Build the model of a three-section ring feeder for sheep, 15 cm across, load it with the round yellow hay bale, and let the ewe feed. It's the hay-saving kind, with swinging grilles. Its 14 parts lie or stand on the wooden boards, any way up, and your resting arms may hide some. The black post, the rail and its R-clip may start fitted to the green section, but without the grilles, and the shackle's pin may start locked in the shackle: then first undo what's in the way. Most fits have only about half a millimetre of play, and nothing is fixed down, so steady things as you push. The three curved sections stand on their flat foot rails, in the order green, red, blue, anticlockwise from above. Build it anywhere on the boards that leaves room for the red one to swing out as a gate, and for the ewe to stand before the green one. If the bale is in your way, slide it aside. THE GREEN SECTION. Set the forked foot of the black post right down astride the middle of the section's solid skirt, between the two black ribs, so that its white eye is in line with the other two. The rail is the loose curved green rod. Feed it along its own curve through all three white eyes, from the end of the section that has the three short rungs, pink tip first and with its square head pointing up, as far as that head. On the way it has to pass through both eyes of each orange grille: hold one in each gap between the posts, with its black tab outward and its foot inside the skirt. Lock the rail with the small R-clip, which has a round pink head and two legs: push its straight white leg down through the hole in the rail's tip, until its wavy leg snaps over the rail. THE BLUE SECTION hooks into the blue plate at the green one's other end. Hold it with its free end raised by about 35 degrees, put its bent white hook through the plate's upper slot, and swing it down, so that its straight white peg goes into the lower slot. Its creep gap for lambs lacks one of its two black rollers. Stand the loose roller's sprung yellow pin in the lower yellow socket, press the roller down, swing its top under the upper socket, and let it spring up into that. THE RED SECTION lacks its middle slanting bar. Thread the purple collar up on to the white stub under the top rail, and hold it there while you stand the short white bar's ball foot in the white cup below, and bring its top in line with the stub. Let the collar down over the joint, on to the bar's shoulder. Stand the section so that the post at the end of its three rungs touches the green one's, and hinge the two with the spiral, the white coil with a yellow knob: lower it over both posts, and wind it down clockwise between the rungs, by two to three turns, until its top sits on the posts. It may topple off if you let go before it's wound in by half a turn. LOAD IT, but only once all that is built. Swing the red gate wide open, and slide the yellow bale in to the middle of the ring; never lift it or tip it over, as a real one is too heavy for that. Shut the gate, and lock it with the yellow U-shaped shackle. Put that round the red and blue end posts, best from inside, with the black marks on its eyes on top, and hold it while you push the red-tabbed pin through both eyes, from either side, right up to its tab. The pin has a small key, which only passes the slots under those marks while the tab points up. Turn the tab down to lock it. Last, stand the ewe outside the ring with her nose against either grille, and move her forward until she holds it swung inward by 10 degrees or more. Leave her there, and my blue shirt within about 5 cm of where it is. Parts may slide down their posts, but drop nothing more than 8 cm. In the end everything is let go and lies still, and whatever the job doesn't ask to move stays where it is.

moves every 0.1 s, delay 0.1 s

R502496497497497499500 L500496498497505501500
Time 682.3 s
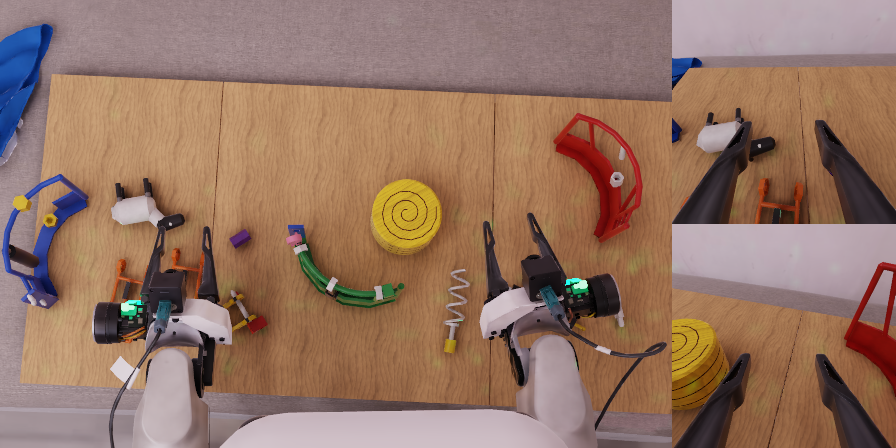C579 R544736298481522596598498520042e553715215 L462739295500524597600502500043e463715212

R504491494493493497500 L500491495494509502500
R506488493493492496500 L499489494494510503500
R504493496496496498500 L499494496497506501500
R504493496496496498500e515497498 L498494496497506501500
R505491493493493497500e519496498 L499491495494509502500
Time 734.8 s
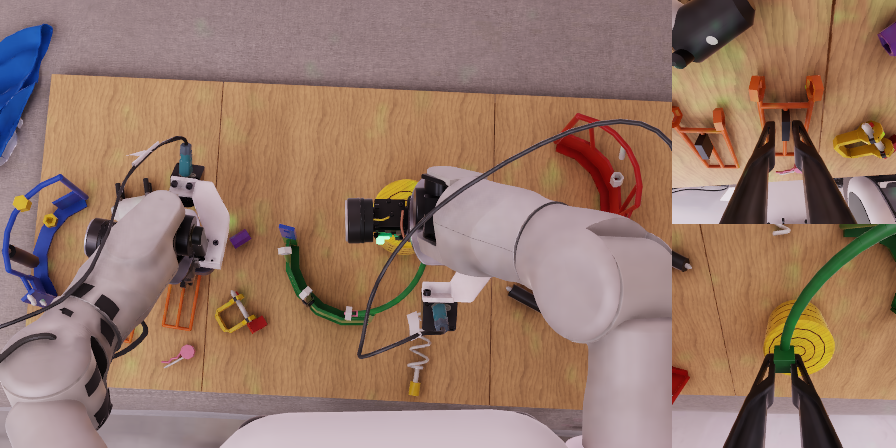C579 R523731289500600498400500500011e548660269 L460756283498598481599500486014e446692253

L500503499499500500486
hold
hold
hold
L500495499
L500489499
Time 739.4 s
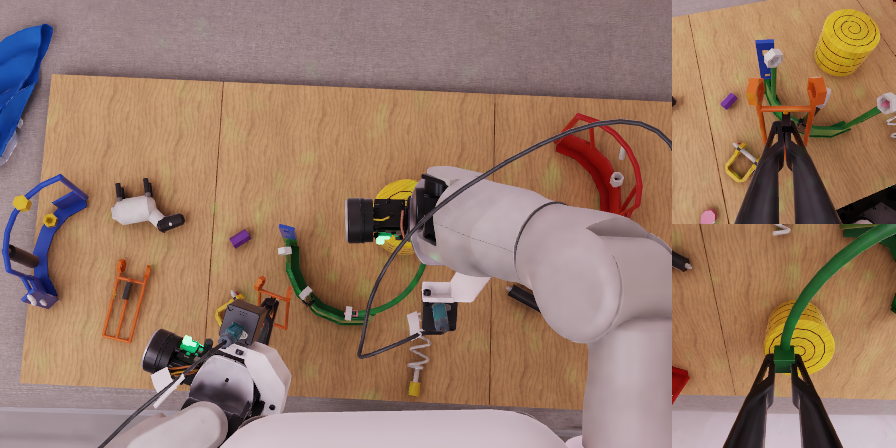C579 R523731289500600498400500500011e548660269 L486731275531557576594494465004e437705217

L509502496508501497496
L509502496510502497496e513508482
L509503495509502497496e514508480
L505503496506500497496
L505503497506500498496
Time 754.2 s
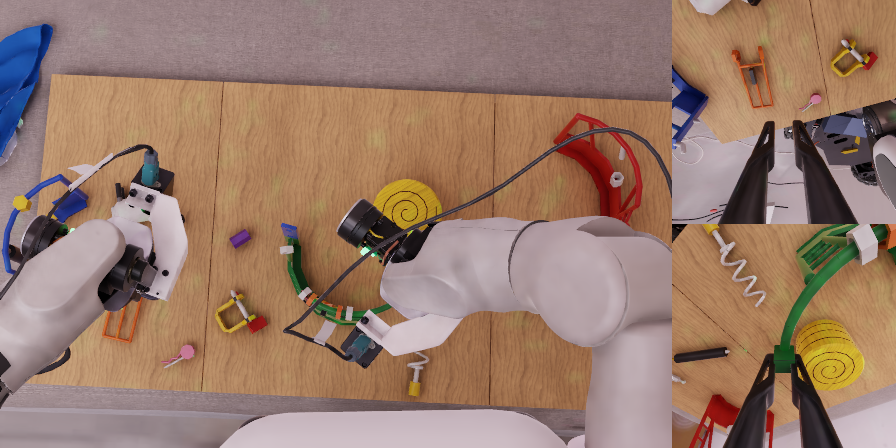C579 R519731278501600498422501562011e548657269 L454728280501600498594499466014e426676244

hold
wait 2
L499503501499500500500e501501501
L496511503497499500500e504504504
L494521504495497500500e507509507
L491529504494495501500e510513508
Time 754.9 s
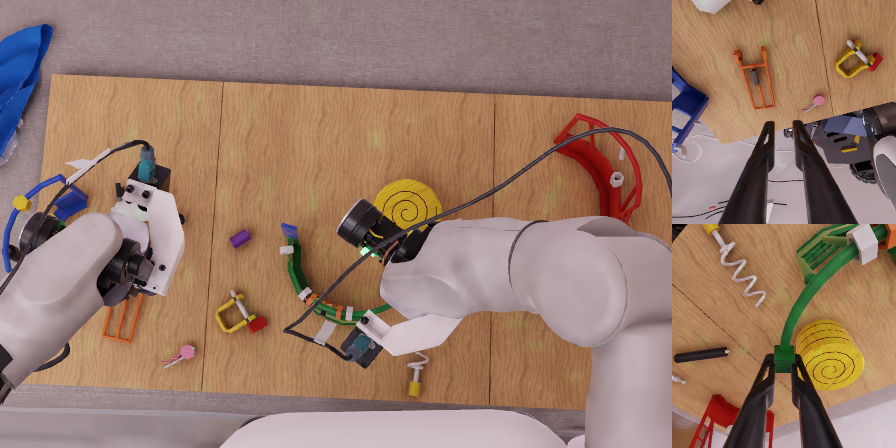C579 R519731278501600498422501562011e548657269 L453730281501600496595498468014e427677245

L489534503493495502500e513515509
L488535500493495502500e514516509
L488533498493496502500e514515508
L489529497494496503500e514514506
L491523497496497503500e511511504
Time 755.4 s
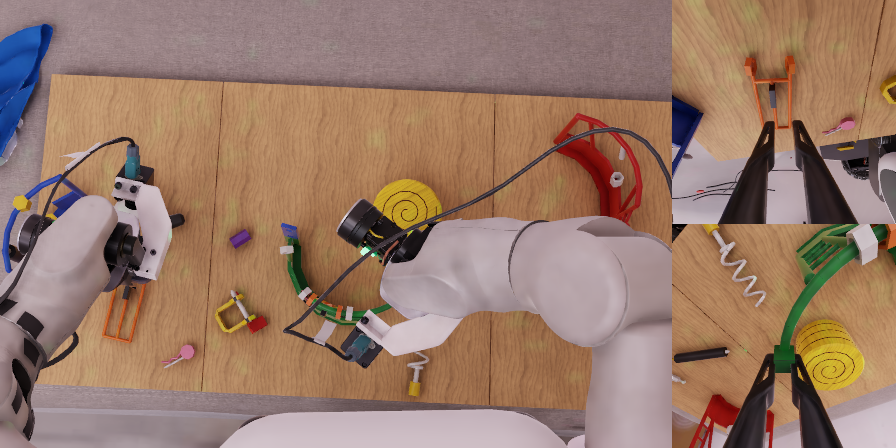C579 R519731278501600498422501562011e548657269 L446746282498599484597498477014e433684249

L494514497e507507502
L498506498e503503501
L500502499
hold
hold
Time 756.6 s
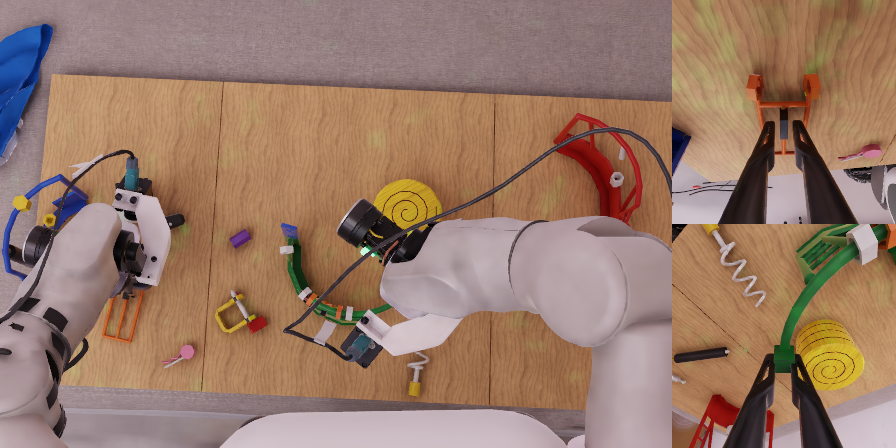C579 R519731278501600498422501562011e548657269 L445756280497598482598499479014e438689250

L499505498500500500486
L499502499500500500486
hold
hold
hold
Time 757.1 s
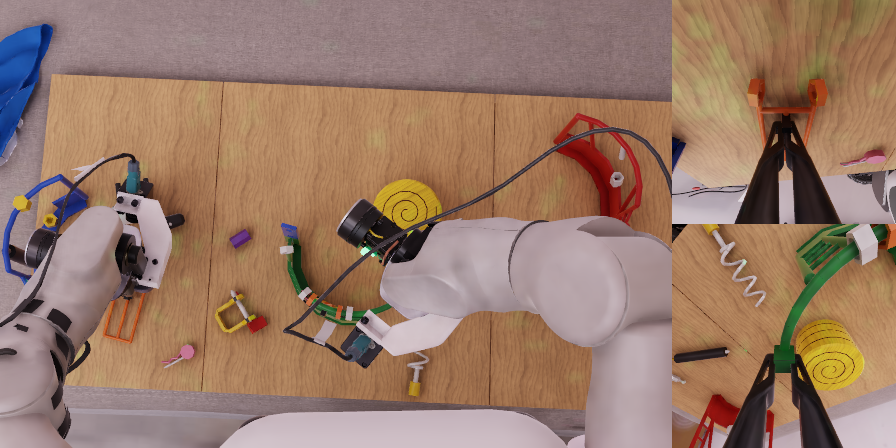C579 R519731278501600498422501562011e548657269 L445757280497598482598499479004e438689250

L499495500
L499489500
L499489501
L500488501
L500486500
L500485501
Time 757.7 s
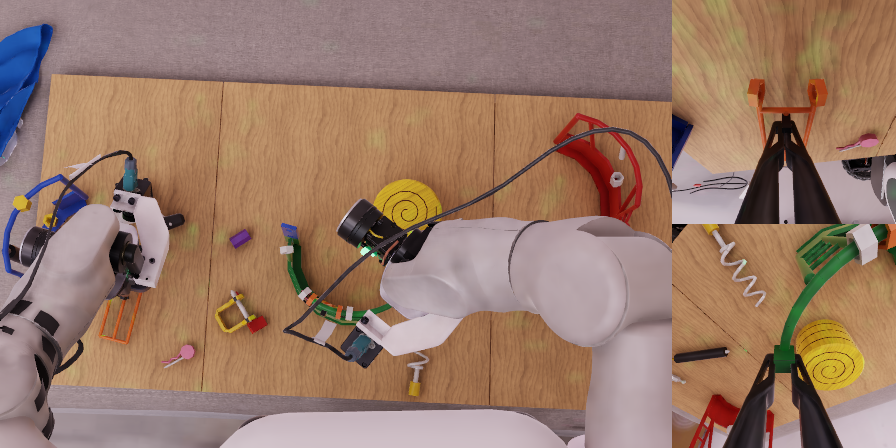C579 R519731278501600498422501562011e548657269 L444752279497598481598499479004e436687249

L500487501
L500492501
L499497501
hold
hold
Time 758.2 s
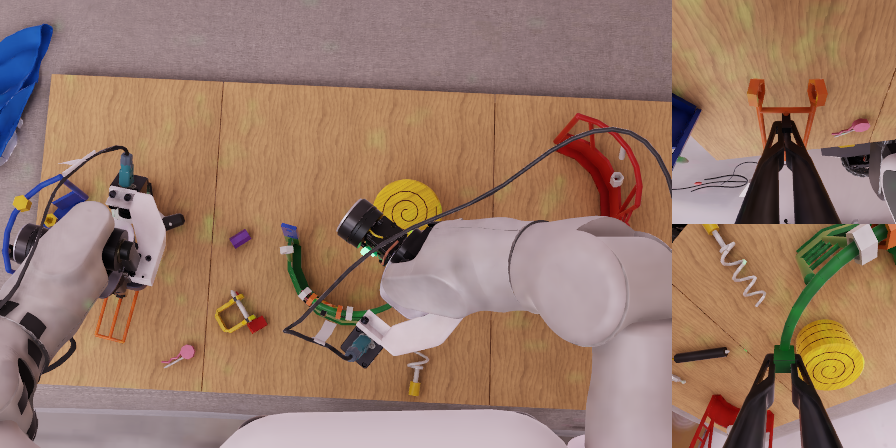C579 R519731278501600498422501562011e548657269 L444748279497598481598499479004e433685248

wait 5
L502501500501501499497e500501499
L507503499503503495497e498503495
L513506498507505491497e495507490
L518506497512507487497e492509484
L522503498516508484497e489509480
L523496500519509483497e488508477
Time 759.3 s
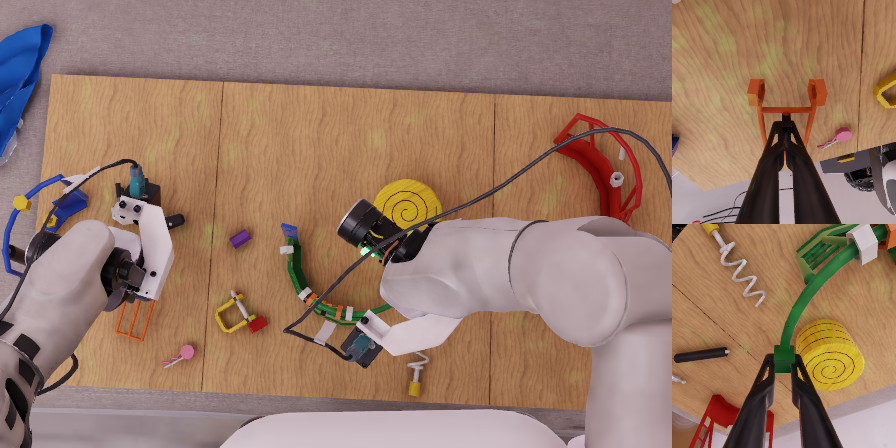C579 R519731278501600498422501562011e548657269 L451750280511599496594488469004e431687243

L522487501522509483497e488506474
L520478502525509483497e487503472
L518470502527510484497e488500472
L516464501528511486497e489496473
L515460498527511489497e490493476
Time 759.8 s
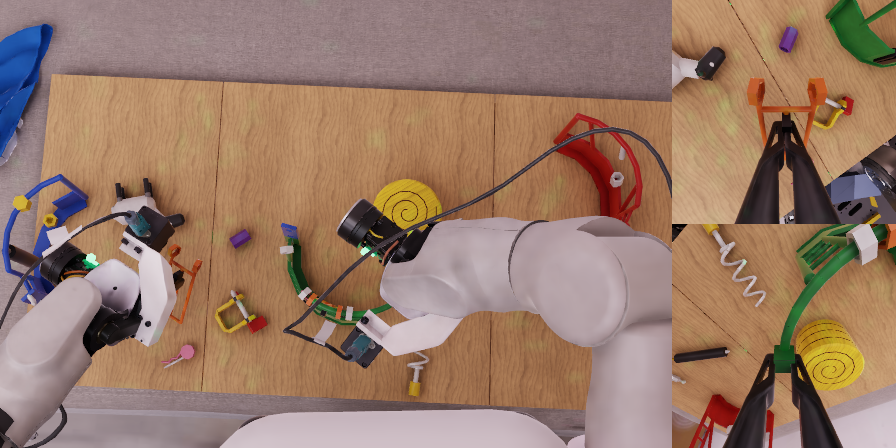C579 R519731278501600498422501562011e548657269 L462738282542584534581481445004e425688230

L515460495524512491497e491491479
L514462492521512492497e493491483
L513468490517511494497e494491486
L511477491512509496497e496493490
L507486494507505498497e498496495
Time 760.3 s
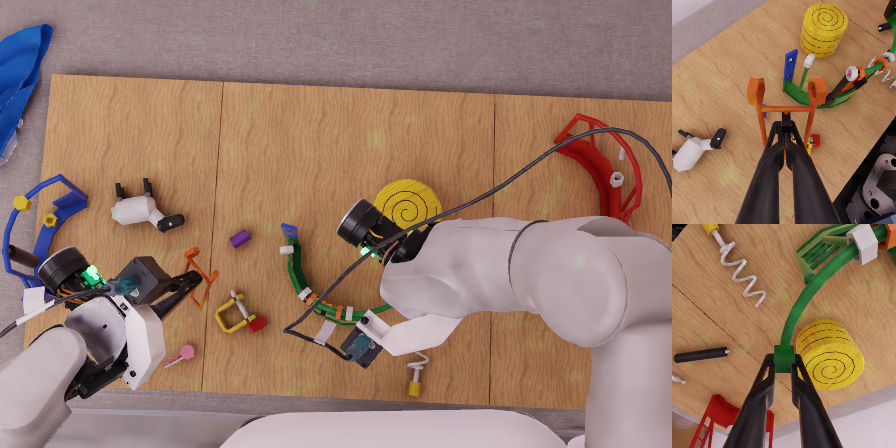C579 R519731278501600498422501562011e548657269 L469719280562559552566496425004e421684221

L503495497503502499497e499498497
hold
hold
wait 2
L500502501e501501500
L500504505503499497496e502506501
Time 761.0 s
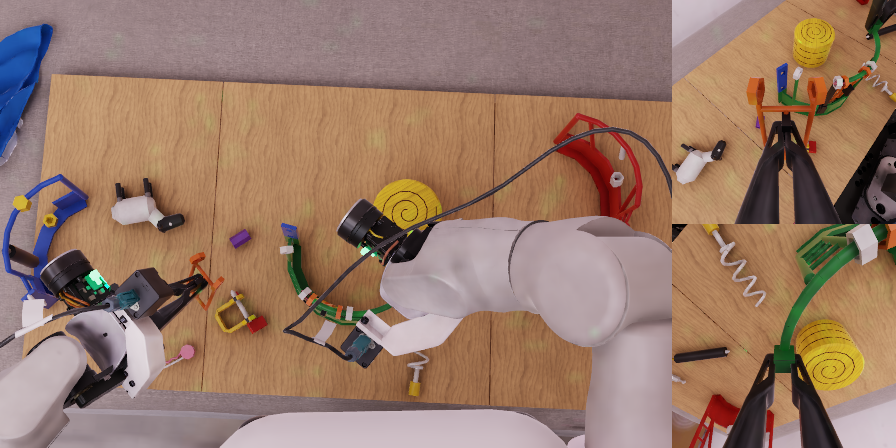C579 R519731278501600498422501562011e548657269 L470717279564556552564499423004e421684220

L502507510506499493497e505512503
L504513512508500491496e508517505
L508516512509501490496e511520507
L513519509509503489496e514522509
L517521505508506489496e516522510
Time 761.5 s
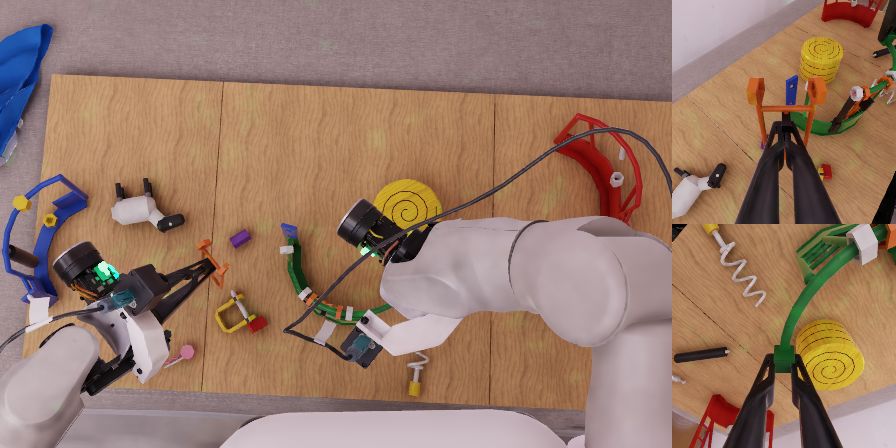C579 R519731278501600498422501562011e548657269 L472723283571539558563500422004e424691222

L521521500507508489496e518521511
L525519496506510490496e518519512
L525517493505511491496e518516512
L523514492504510493496e516512511
L518510492502508495496e512509509
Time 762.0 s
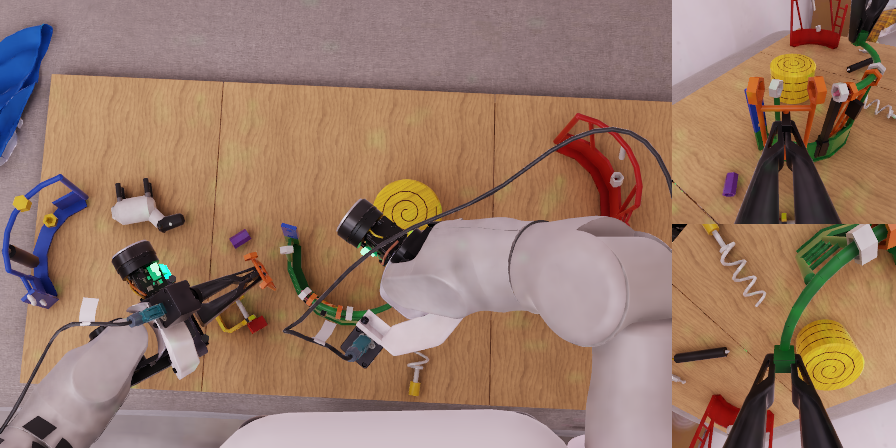C579 R519731278501600498422501562011e548657269 L484733282585519549550500413004e433700228

L511505495501506497496e508505505
L505501499501503498496e504502503
L502499501
hold
hold
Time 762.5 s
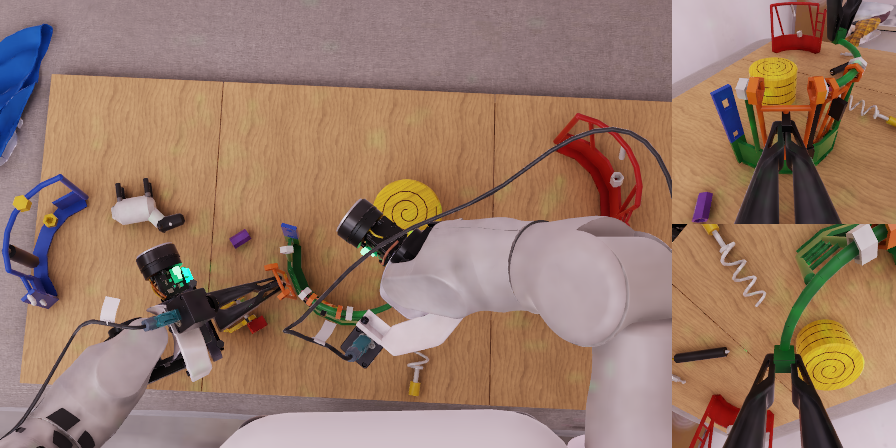C579 R519731278501600498422501562011e548657269 L487735280589514543543499410004e436702230

hold
R501499500501501500490 L503499502
R502499499501502500490 L505499503500499500496
R502500498 L505500503
L505499503
L505499503
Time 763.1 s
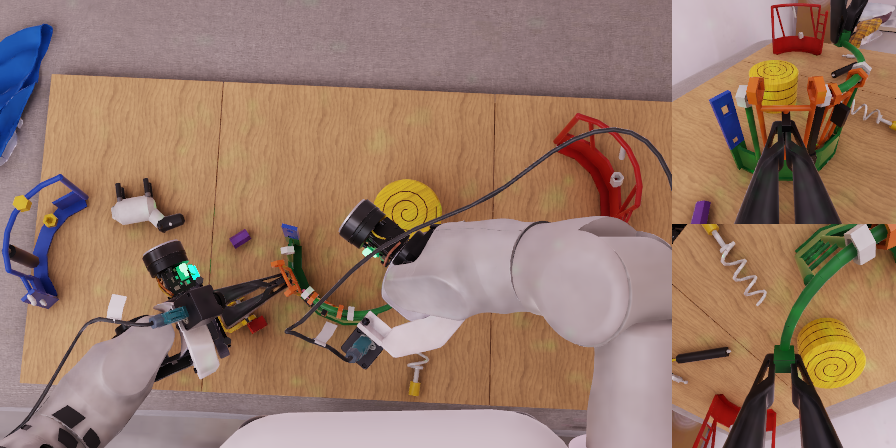C579 R519731278500600499423501564011e548657268 L489735281589514543544499410004e437703230

Re506504501 L504499503499500501496
Re506504501 L504500503
L503499502
L501501500
L501503500
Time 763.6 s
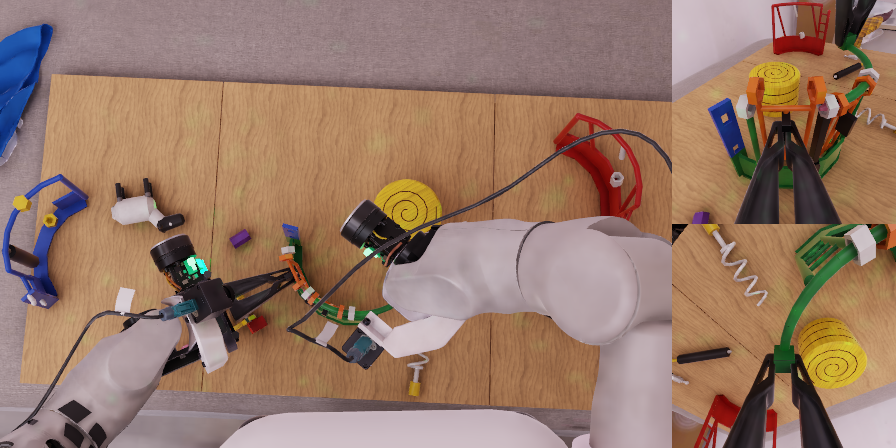C579 R519731278500600499423501564011e549658269 L491734282589515543544499410004e438703231

L501504500e500498505
L501503501e500497506
L500503501
hold
L500502500
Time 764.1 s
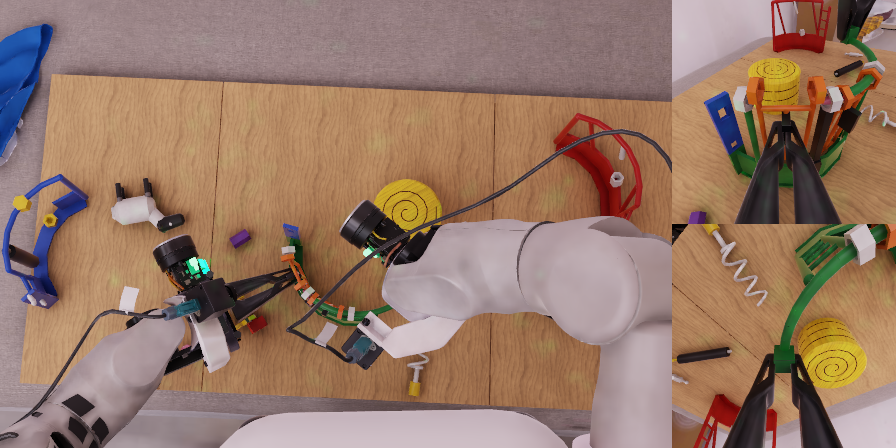C579 R519731278500600499423501564011e550658269 L491736283589516543544499410004e438703233

L500503500
L500503500
L500503500
L500503500
L501503500
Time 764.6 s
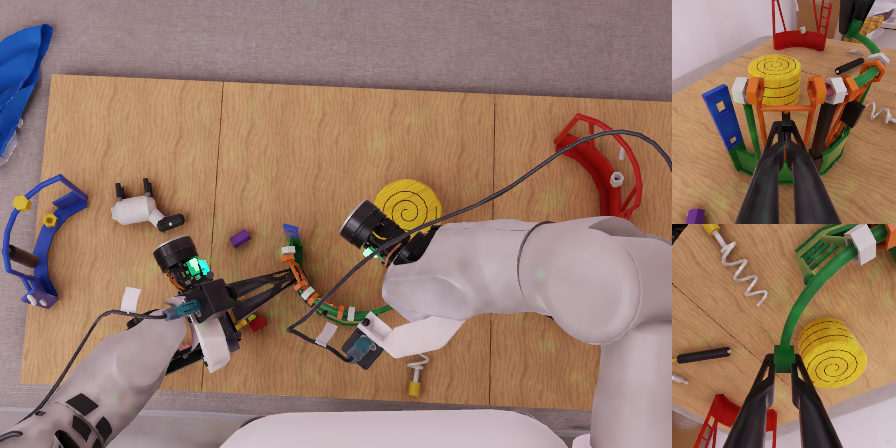C579 R519731278500600499423501564011e550658269 L491737283589516543544499410004e439703233

hold
hold
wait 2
R501500500 L501500500
R502500500 L502500500
hold
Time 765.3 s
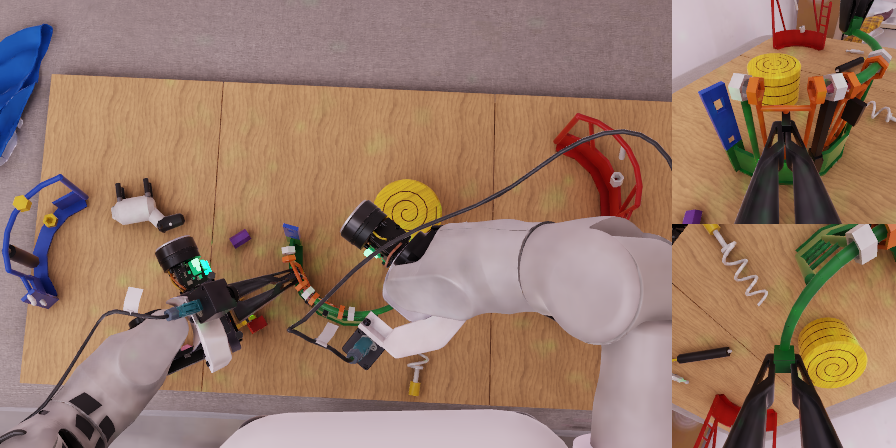C579 R519731278500600499423501564011e550658269 L491738283589515543544499410004e439704233

hold
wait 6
R498500498500505500490
R497500496500509500490
R495500496500509500490
R494500496500509500490
